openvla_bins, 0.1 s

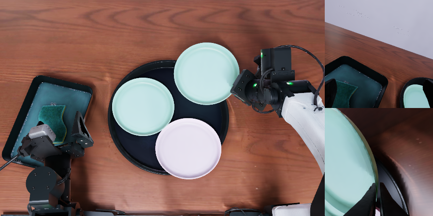R 206 -53 854, -29 -10 95, 80 52 30, 6. L -249 34 740, -12 -88 46, 95 -24 -20, 98. Camera 890, 2 -33 -94

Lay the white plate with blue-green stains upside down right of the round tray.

137 124 115 132 140 120 0 128 128 128 128 128 128 254
